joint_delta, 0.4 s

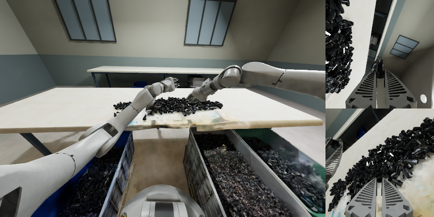R joints 58 -65 -107 -100 156 -24 -38, 691 -177 140, 61 34 -71, -14 -84 -53, 14. L joints 2 15 40 -86 -149 -18 24, 817 -92 251, 84 -54 -7, 26 29 92, 24. Base. Camera 38 23 463, 85 0 -52, 2 -100 3

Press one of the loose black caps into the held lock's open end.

R324539718474444645498486 L500500500500500500500476 B500500500
